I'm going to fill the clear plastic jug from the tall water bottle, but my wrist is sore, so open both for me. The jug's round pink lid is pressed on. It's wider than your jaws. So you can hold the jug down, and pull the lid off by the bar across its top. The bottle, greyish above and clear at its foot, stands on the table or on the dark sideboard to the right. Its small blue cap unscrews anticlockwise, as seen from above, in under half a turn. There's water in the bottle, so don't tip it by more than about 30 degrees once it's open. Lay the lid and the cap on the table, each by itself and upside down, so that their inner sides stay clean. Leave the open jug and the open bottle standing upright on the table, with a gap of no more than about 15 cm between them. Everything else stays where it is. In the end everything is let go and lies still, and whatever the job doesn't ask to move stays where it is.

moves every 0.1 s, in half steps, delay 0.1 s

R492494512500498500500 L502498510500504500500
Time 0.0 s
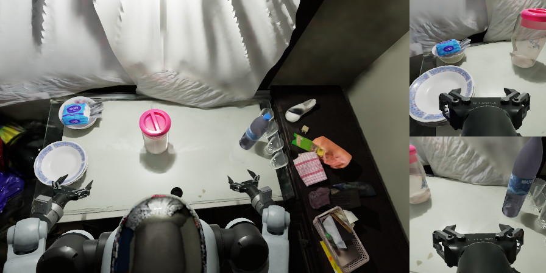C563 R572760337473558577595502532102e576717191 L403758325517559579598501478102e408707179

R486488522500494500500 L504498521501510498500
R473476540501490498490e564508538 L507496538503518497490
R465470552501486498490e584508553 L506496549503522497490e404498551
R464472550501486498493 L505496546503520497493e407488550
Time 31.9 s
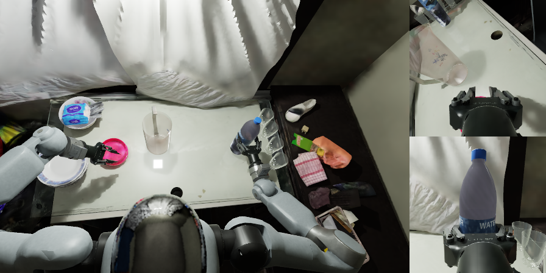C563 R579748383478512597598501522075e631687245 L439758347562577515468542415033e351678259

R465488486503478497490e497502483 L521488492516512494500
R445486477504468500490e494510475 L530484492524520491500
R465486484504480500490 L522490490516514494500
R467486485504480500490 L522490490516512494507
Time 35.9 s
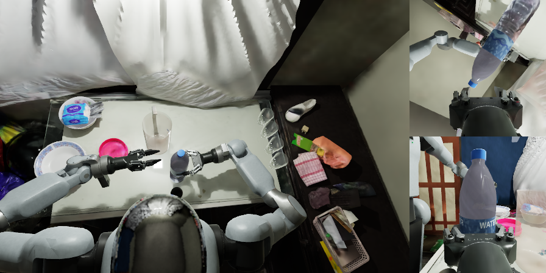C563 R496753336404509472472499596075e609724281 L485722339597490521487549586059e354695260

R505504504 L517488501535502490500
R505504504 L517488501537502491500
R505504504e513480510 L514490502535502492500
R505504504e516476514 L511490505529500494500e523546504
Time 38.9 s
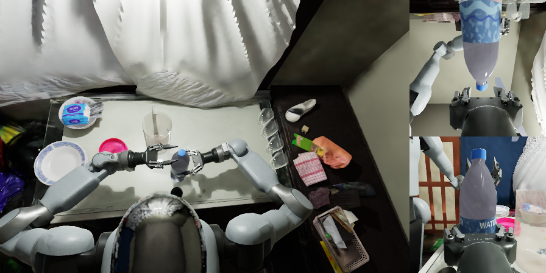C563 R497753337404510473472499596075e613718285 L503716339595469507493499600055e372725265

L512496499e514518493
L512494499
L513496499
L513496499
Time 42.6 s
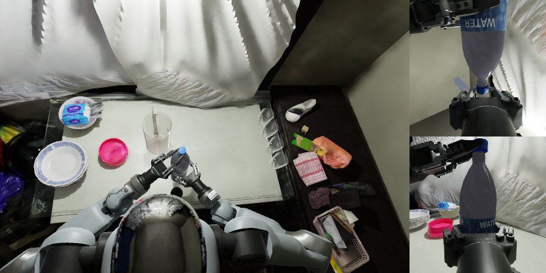C563 R500753345436509576576498565075e622710248 L506710340575468558439500579030e381733235

L497492501
L500492500
L500490500e486490516
L497494501e484490517
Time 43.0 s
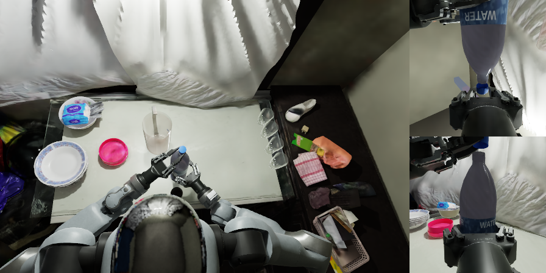C563 R499753345436509576576498565075e622711248 L506708341575469558439500579030e381733236

hold
hold
hold
hold
R500502500498502499528 L491500491498498499490
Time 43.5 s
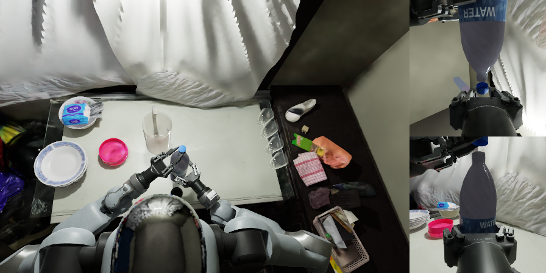C563 R499753344436510576576499565075e622711248 L505708340575469558439500579030e378731237

R500500500500502500528 L481498485
R500500500500500500524 L469500477489502495490
R502490505502500501507 L460502477480506491490
R510490498 L463506479473508486490
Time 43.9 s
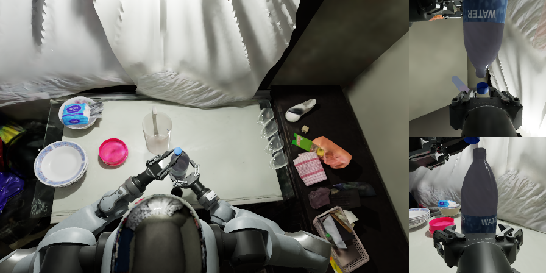C563 R499755344436511576576500564101e623710247 L499708337575470560440509580030e373725234

R515490487 L467508485470508484490
R529492465 L471514487468508483490
R540492450 L473512488468508483490e478460481
R543492443 L474514488470506484490e483464479
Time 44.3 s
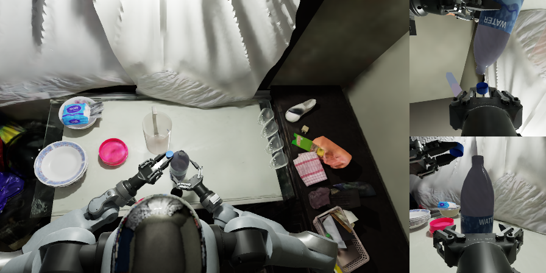C563 R505753338436510576577499564101e626702247 L493711335575475562448536577030e366715232

R542488442 L474514490473506486490
R530490454 L482510492483504490490
R526486452e516446503 L483510494482504492490
R529476445e516436509 L479512493475506487490e490470484
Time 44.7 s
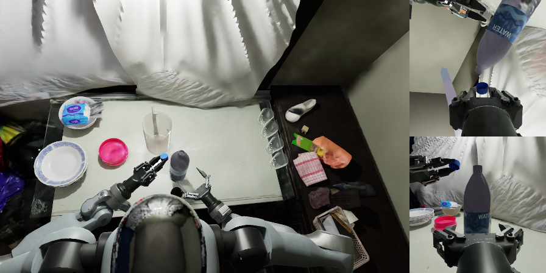C563 R512750328436510576577499564101e631689249 L488713333574479564454553571030e362708230

R523480453 L484512493481506489490e496480480
R514484465 L481516494477504487490
R511484470 L475520493470504484490
R506490481 L474522490468506483490
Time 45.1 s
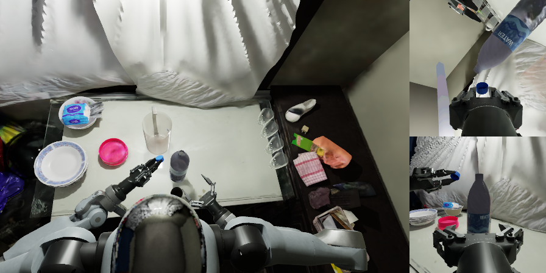C563 R516746320436510576577499564101e633681251 L483716332574483565463570561030e359701229

R501498492 L474524490468506483490
L475526493468506483490e484458502
L475528493466506483490e488460503
L473530497466504483490
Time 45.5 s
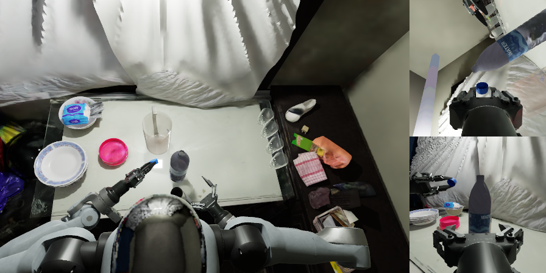C563 R516746319436511576576499564101e633679252 L478721331575489565477588542030e355692231

L474534495468504483490
L476534496468504483490
L475536497468502483490
L475536497468502483490
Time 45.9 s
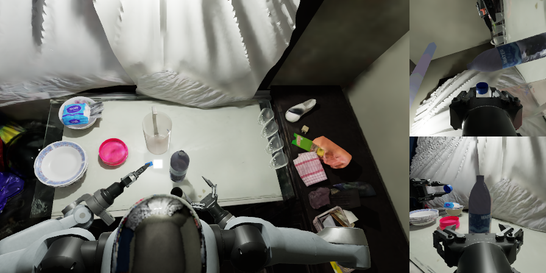C563 R516746319436511576577499564101e633679252 L473727330575494566490598520030e353684234

L477538498465502484490
L478540501465502484490
L478538501468502483490
L477540503468500483490
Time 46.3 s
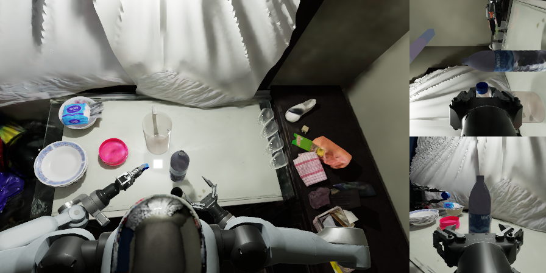C563 R516746319436511576577499564101e633679252 L469734330576501565504600494030e351680237

L479542504466498483490e501500498
L481544503466498483490e501506492
L482544505468498483490
L483542508467498485490
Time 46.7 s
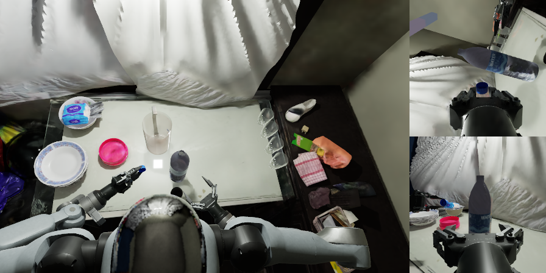C563 R516746319436511576577499564101e633679252 L466742330576507565517594470030e351680237

L483542508465498484490
L486544507466498483490
L486546507468496483490
L485546509467496485490
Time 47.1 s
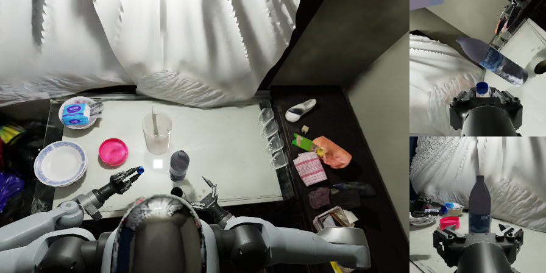C563 R516746319436511576577499564101e633679252 L463751331576514563529580448030e352683236

L487544509467496485490
L489542510467496485490
L491544509465496484490
L492544512465494484490e511534490
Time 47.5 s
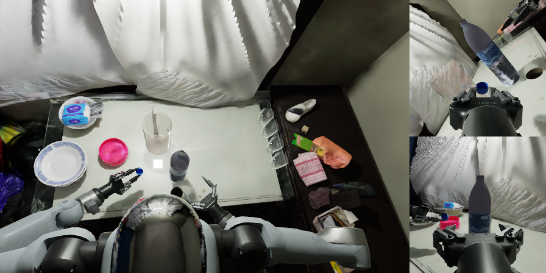C563 R516746319436511576577499564101e633679252 L462760333577521561539560430030e353687235

L492544512467494485490e511536490
L492544512467494485490
L492546514467494485490
L494548513466494487490
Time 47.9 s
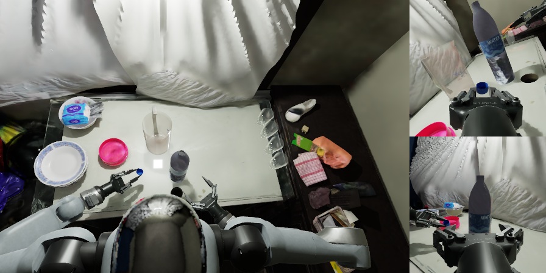C563 R516746319436511576577499564101e633679252 L461768335577527558548535420030e355694234

L493548515466494487490
L495544515466494487490
L493546515466494487490
L495544511475494491490
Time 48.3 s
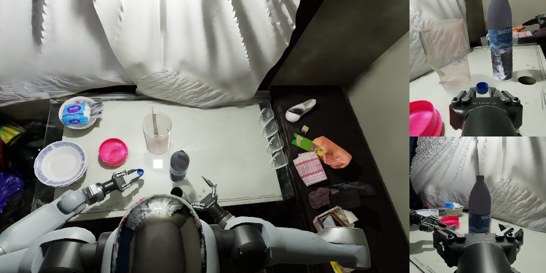C563 R516746319436511576577499564101e633679252 L461777337579533553553509416030e358701235

L494544508485496495490
L498532504491498496490e517532492
L496528505e515526491
L496524505
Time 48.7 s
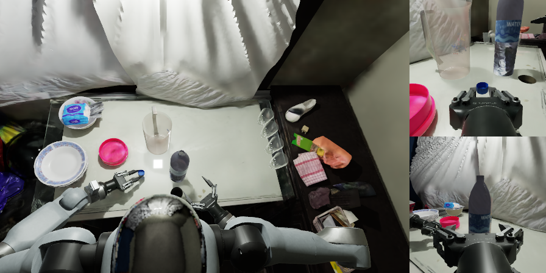C563 R516746319436511576577499564101e633679252 L461783338579534551554501416030e361707235

L495522502
L497516503
L497516501
Re498504490 L497510501
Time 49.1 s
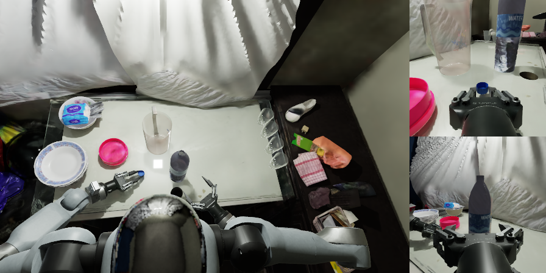C563 R516746319436511576577499564101e633679252 L461787338579534551555501416030e362710234

Re498504490 L497512501
L499512502
L499514502
L497508501
